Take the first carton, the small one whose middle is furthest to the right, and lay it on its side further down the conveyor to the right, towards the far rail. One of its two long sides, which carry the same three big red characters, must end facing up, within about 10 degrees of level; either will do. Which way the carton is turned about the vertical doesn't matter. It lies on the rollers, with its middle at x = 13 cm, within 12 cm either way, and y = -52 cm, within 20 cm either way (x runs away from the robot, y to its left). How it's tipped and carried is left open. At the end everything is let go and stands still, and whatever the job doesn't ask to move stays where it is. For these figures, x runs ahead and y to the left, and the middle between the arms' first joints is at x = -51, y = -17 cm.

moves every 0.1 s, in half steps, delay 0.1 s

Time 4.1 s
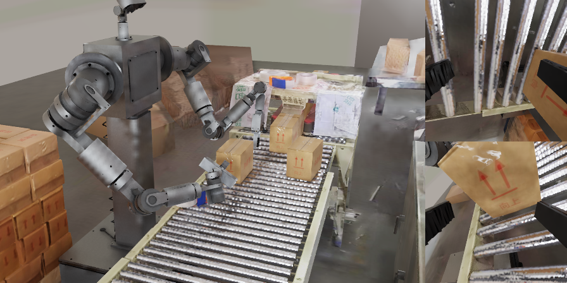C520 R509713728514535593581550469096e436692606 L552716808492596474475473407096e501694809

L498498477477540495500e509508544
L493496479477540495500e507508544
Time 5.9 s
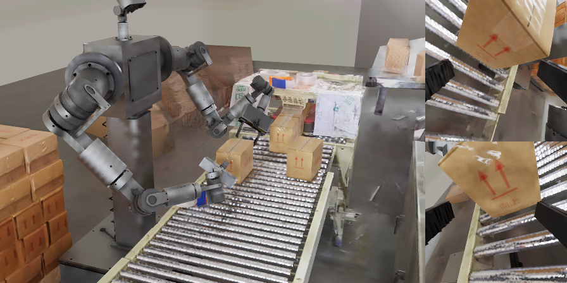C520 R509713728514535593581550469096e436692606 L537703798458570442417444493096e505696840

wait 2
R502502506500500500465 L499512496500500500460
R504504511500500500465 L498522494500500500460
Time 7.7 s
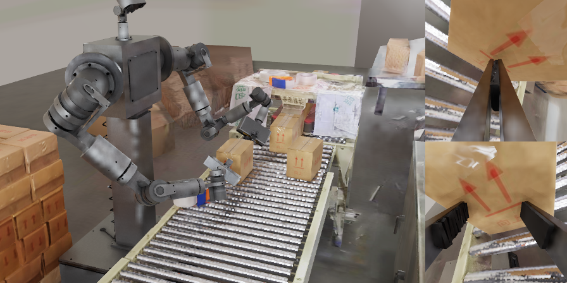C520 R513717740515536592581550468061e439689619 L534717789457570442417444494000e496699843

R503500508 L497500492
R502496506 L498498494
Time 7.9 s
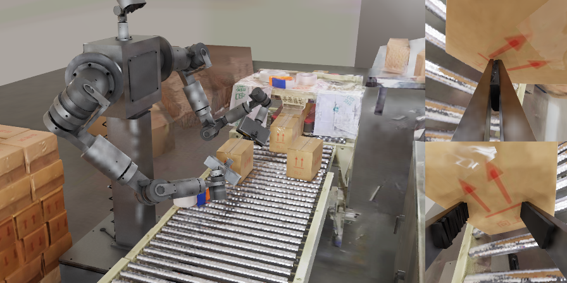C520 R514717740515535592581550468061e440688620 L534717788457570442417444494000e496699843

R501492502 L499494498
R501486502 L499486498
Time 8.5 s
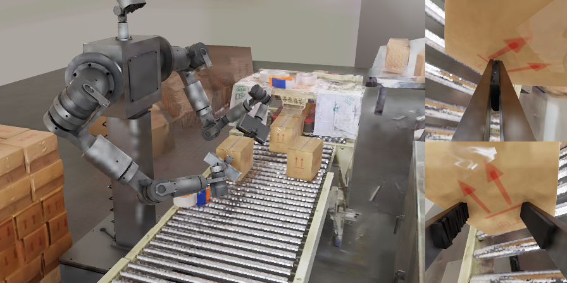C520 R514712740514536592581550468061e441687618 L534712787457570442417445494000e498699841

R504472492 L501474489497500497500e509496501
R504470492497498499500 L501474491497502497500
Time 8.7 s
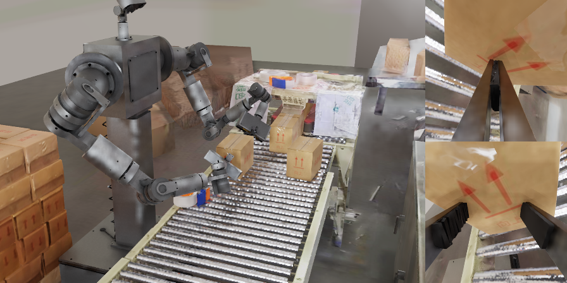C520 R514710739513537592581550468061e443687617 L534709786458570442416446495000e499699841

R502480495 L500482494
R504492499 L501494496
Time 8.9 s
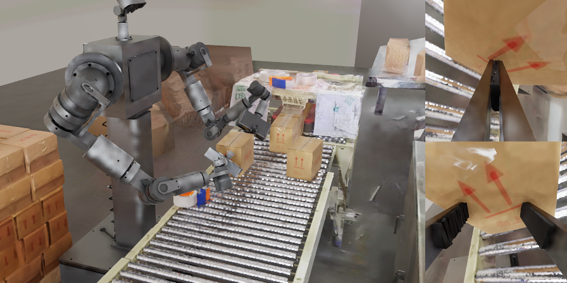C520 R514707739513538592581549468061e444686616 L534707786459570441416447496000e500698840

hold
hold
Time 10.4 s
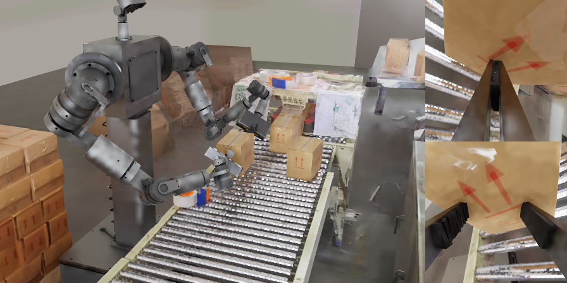C520 R514706737513539591582547468061e445686614 L534706784460570441415448497000e500698839

R506488475496498495500 L501490472
R506488475496496495500 L500490470496502495500
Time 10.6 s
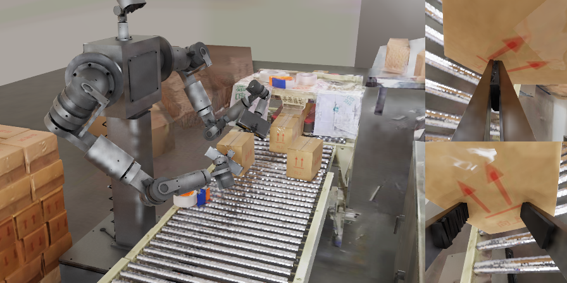C520 R515705733513540591584545468061e446685611 L534705781461570440414450498000e501698837

R507488477495496493500 L500490470496502495500
R507488477495498493500 L498490471496502495500
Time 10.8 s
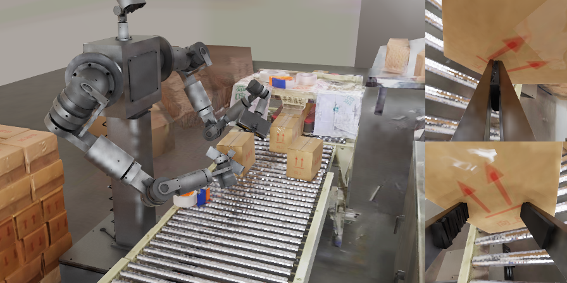C520 R515704731512541590585543469061e447685609 L535704779462570440413451499000e501698836

R506492481 L498492475
R506494481496498495500 L497494473497502497500
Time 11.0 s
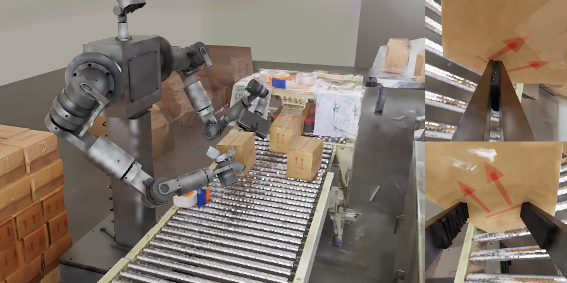C520 R516703728512543590586540469061e448684607 L535703776463570439412453500000e501698834

R507492477495498493500 L500494470
R506492475497498492500 L500494468497502497500
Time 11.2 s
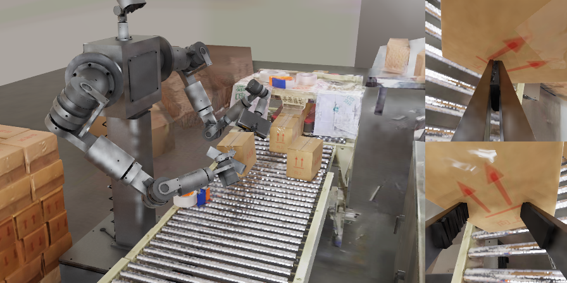C520 R516703726512544589587538469061e448684605 L535703774463570439411454501000e501698833

R505494473495498493500 L497494467496502495500
R506492475495498493500 L498494469496500495500
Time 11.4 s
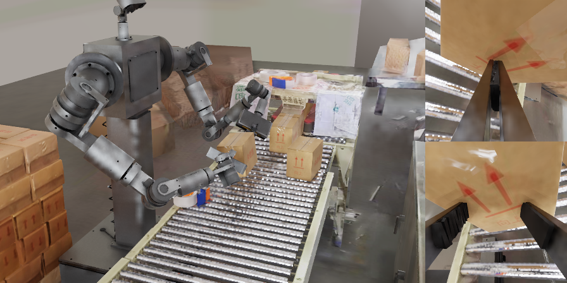C520 R517702723513545588589535469061e449683603 L535702771464570438411455502000e501698832

R506492475495498493500 L498494469497500497500
R506494475495496493500 L497494467497502497500
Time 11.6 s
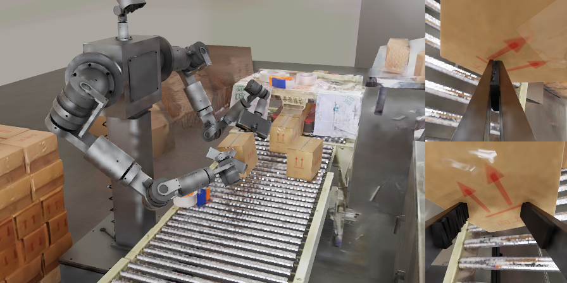C520 R517702719513547587590531470061e449683600 L535701768465569437410457502000e501698830

R506494475497496492500 L500494468496502495500
R506494475497498492500 L498496469
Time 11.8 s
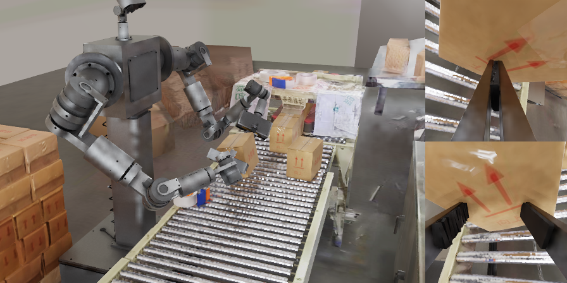C520 R518701716513548587591528471061e450682598 L536701765466569437409459503000e501698828

R506494475495498493500 L498496469497502497500
R508494474495498491500 L500496468497502497500
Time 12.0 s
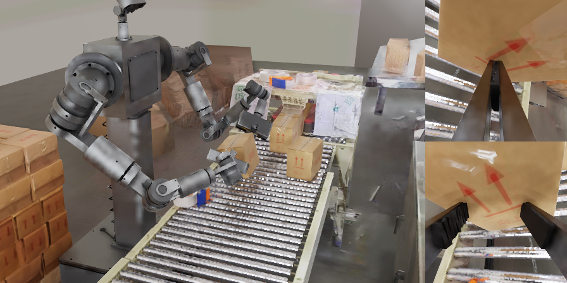C520 R519701714514549586592525471061e450682595 L536701762467569436409460504000e501697827

R506494475497498491500 L498496469497502497500
R506494475497498492500 L497496467496502495500
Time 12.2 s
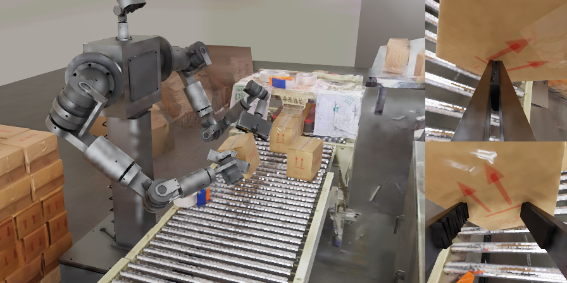C520 R519701711514550585593522471061e450681594 L536701760467569436408461505000e501697826

R506496475495498493500 L499496466
R506494475495498493500 L497496467497502497500
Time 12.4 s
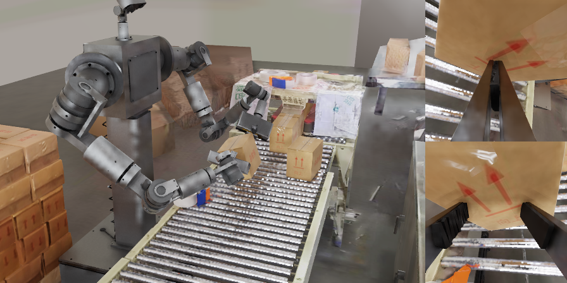C520 R520700708515551585594519472061e450681591 L536700756468569435408462506000e501697824

R505494477497498492500 L498496471
R505496479497498492500 L498498471497500497500
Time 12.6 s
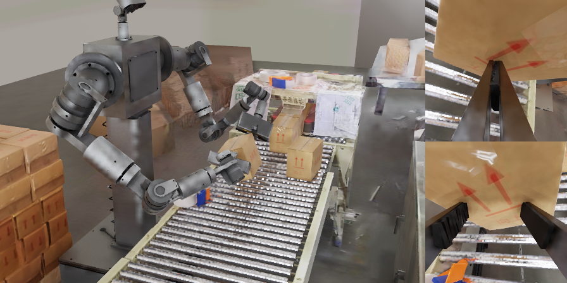C520 R520700706516552584595516472061e450681589 L536700754468569435407463507000e501697823

R507496477495498493500 L498496469494500496500
R506496475495498491500 L497496467
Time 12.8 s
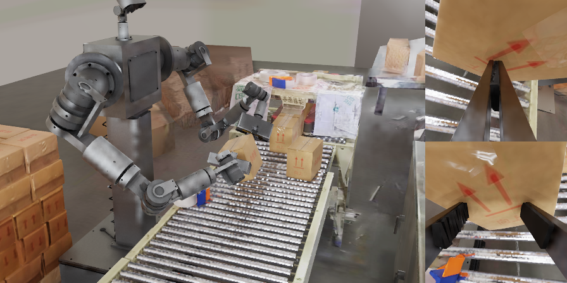C520 R521700703516553583595513473061e450680587 L536700752469568434407465507000e500697822

R506496475497498491500 L497498467497502497500
R506496475497498492500 L497498467496502495500
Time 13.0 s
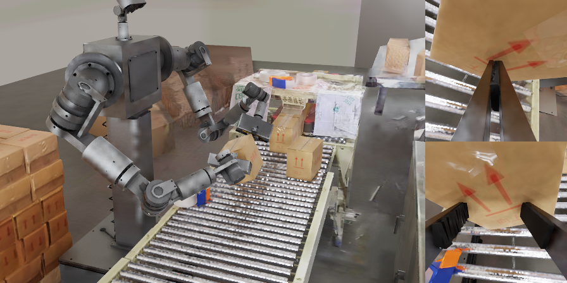C520 R521700700518554582596509473061e450680585 L537700749470568433406466508000e500697821

R505496473497498492500 L497498467
R506494475497498491500 L499496466497502497500
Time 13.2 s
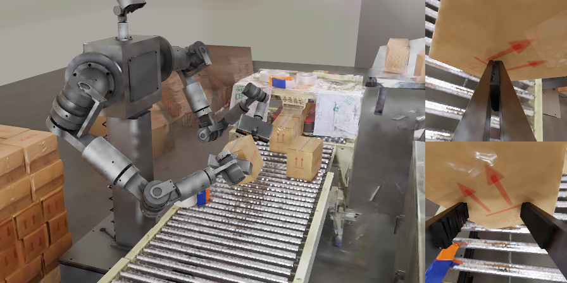C520 R522700697518554582596506474061e450680583 L537700746471568433406468508000e499697820

R505494479495498493500 L499496473
R505496479495498493500 L497498472497502497500
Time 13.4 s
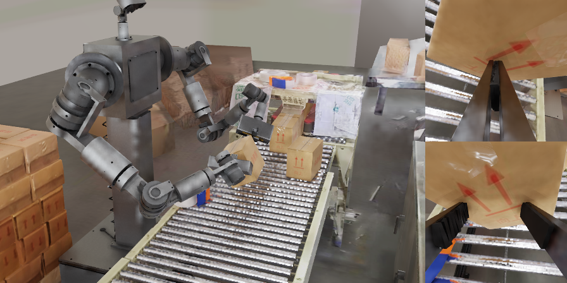C520 R522700694519555581597503475061e450679581 L537700743471567432405469509000e499696818

R507498477497498492500e490504491 L498498469
R506498475497498492500e490506491 L499498466497502497500
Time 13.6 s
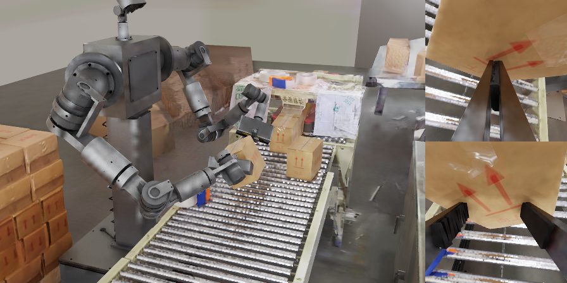C520 R523700691520556580597499476061e449679579 L537700740472567432405470510000e499696817

R504496475497498491500 L499496466
R504496475497498491500 L497498467497500497500
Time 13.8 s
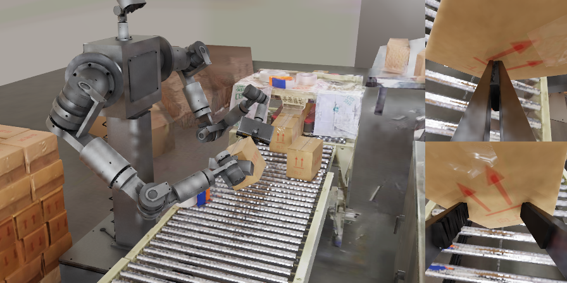C520 R524699688522557579597495477061e448679578 L537699737472567431405472511000e499696816

R506496475497498492500 L497498467496500495500
R506496475497498492500 L497498467
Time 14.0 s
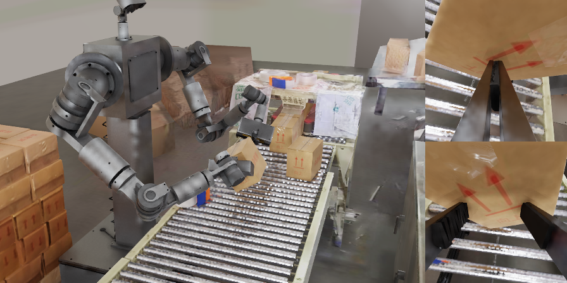C520 R524699686523557579597493477061e448679576 L537699735473567430404473511000e499696815

R505496479497498492500 L498498471497502499500
R505498479497498492500 L498498471497502497500
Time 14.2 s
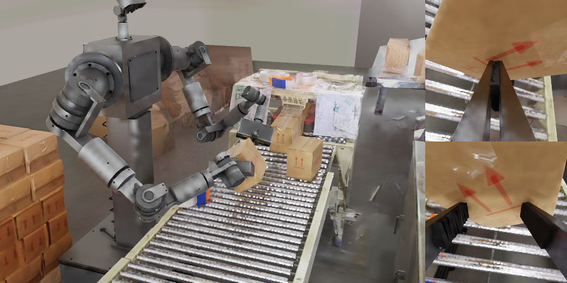C520 R525699683524557578597490478061e447679574 L537699733474566430404474512000e499696813

R504498475497498492500 L498498469497502497500
R504496475497498491500 L497498467497502497500
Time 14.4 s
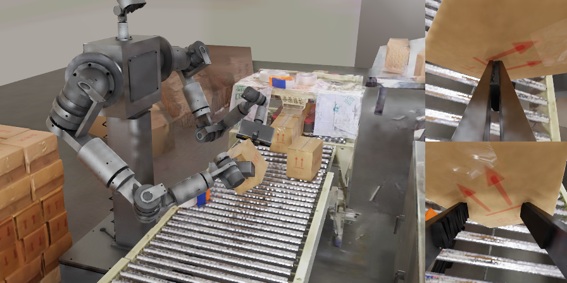C520 R525700680525558578597487479061e446679572 L538700730474566430404476513000e499695812

R506496475497498491500 L500498468497502497500
R506498475497498492500 L499498466497502497500
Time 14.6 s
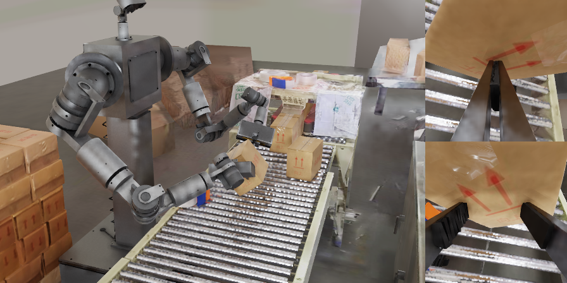C520 R526699676526558577596482480061e445678570 L538700726474566429404477514000e498695811

R504498475497500492500 L500496468497500497500
R504498475497498491500 L498496469497500497500
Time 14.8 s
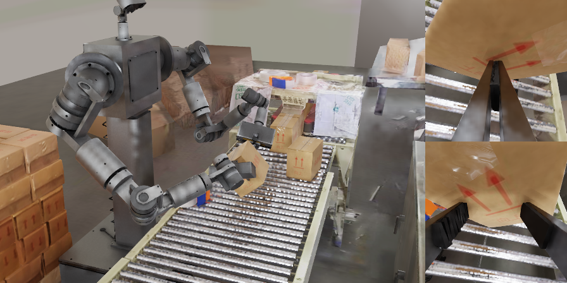C520 R526699674528558576596480480061e445678568 L538700724475565428403478514000e498695810

R505498479497498492500 L497498472
R505498479497500492500e490506495 L499500473497502497500
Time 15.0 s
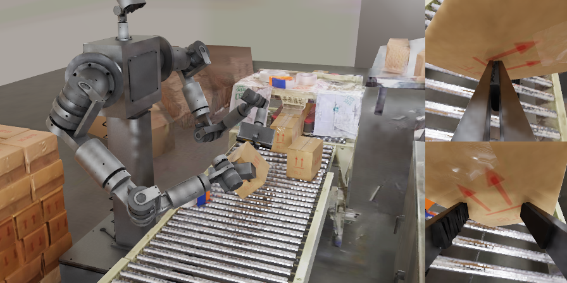C520 R527700671529558576596477481061e444678567 L538699721476565428403480514000e498694809

R505498477497498491500e487506494 L500498468496502495500
R504498475497498492500 L498498469
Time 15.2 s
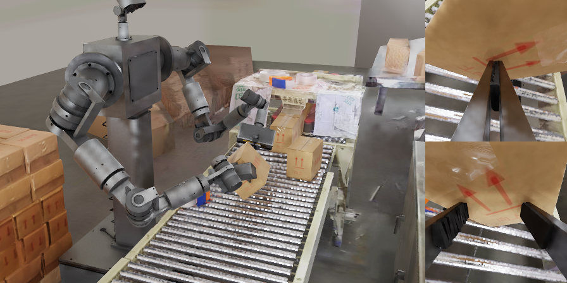C520 R527700669531559575595473482061e442678566 L538700719476565427403481515000e498694808

R504498475497498492500 L497498467497502497500
R504498475497498492500 L500498468
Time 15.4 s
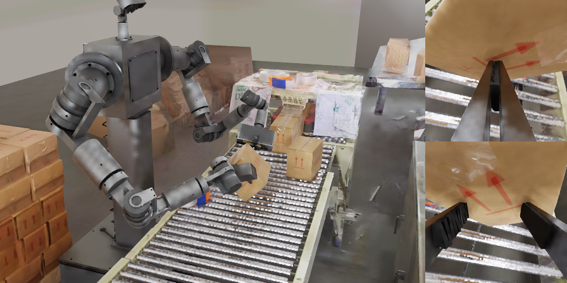C520 R528700666532559574594471483061e441678564 L538700716477564427403483516000e498694806

R504498475497498491500 L500500468497502497500
R506498475497498491500 L498498469
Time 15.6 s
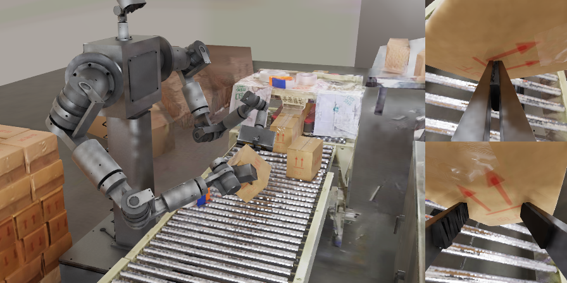C520 R528700663533559574593467484061e440678562 L539700713477564427403484516000e498693805

R504498480498500494500 L497498473497500497500
R504498480499500492500 L499498473
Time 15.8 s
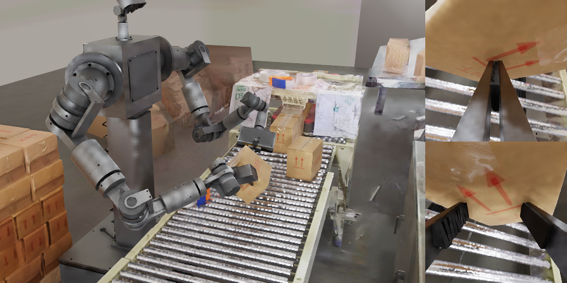C520 R529700660534559573592464485061e439678561 L539700710478564426403485517000e498693804

R505500477499498490500 L498500469499502496500
R504500475497498492500 L499498466496502495500
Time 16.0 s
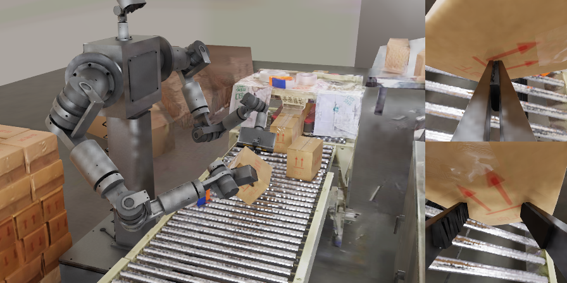C520 R529700658536558573591461486061e438678559 L539700708479563426402487517000e497693803

R504500475497498492500 L499498466
R504500475497498492500 L498500469497502497500
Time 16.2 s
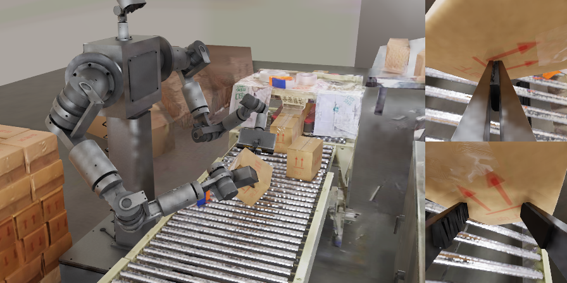C520 R530700654538558572590457487061e436678557 L539700704479563425402488518000e497692801

R504498475497500491500 L500498468
R506498475497500491500 L500498468497502497500
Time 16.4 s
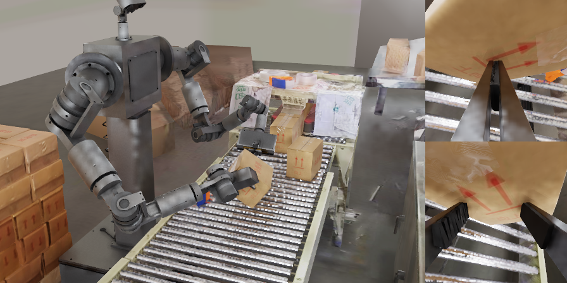C520 R531700651540557572588454488061e435678555 L539701702479562425402490518000e497691800

R504500486 L497498480
R502500489501498496500 L497498480
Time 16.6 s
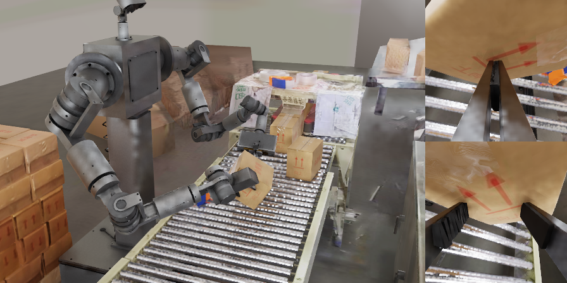C520 R531701649541557571587452488061e434678554 L539701700480562424402491519000e497691799

R504498480499498492500 L499498473497500497500
R504500475497500492500 L500498468496502495500
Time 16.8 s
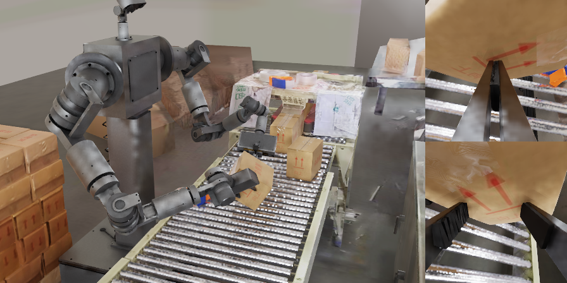C520 R532701647542557571586450489061e433678553 L540701698480562424402492519000e497691799

R504502475497498492500 L498500469
R504500475499498490500 L498500469497500497500
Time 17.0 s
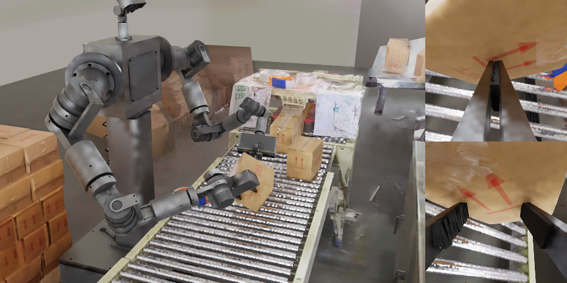C520 R532701643543556571584447490061e431678552 L540701694481561423402493520000e497690797

R504500475499500490500 L500500468496500495500e509496501
R501500485 L497500480e514496504
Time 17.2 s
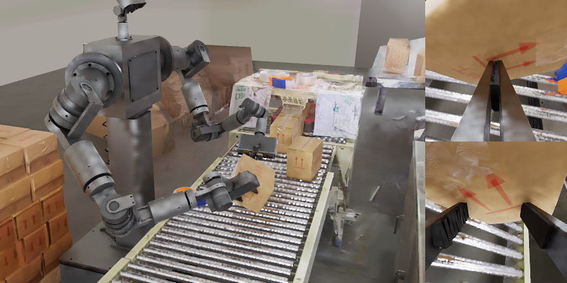C520 R533701640546555570582444491061e429678550 L540701691482560422402496520000e498690797

R502500487499498496500 L499500479499502498500
R505500479497498492500 L501500472497502497500
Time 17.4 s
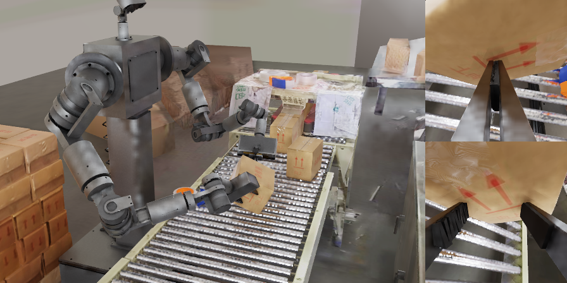C520 R533702639546555570582443491061e428678550 L540702690482561423402496520000e498689797

R506500475499500490500 L500498468
R504502475499498492500 L498498469497502497500
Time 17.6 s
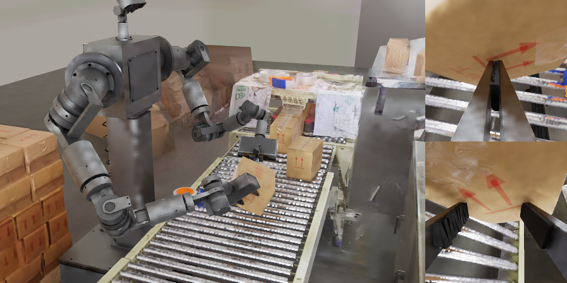C520 R534702637547554570580440492061e427677549 L540702688482560422402498520000e499689796

R502502476497498492500 L498500469
R503500484 L498500477
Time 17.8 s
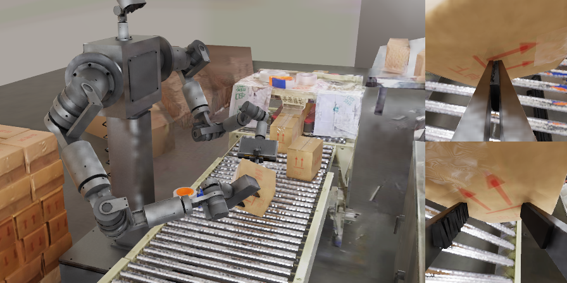C520 R534702633549553569577437493061e425678547 L540702684482560422402499521000e499688794

R503502484500500494500 L498498477497500497500e511496502
R503502478499498492500 L499500473496502495500e511496502
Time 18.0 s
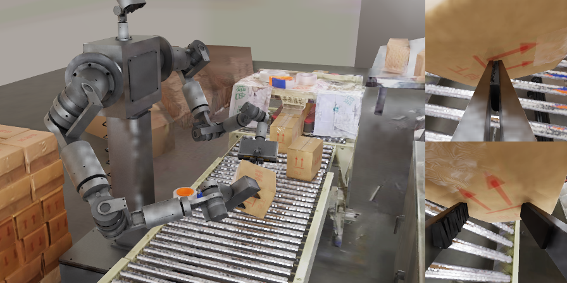C520 R535702631550552569576436494061e424678547 L540702683483559421402500521000e499687794

R502502476497498492500 L498504471497502497500
R507502477499500492500 L500500468
